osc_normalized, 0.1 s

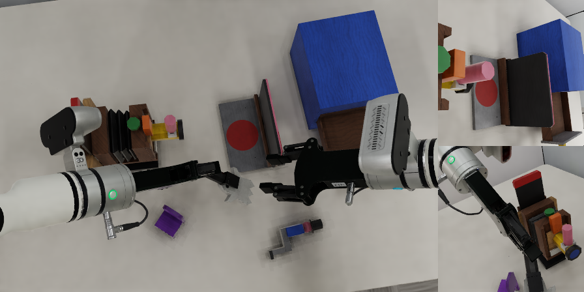R 313 -77 182, 18 79 -58, 90 -38 -23, 39. L 334 17 171, 17 -78 -60, -8 -62 78, 16. Camera 168 24 921, 26 -4 -97, -14 -99 0

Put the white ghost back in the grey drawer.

[0.001, 0.021, 0.002, -0.003, -0.012, 0.010, -0.31, 0.000, 0.000, 0.000, 0.000, 0.000, 0.000, 1.00]
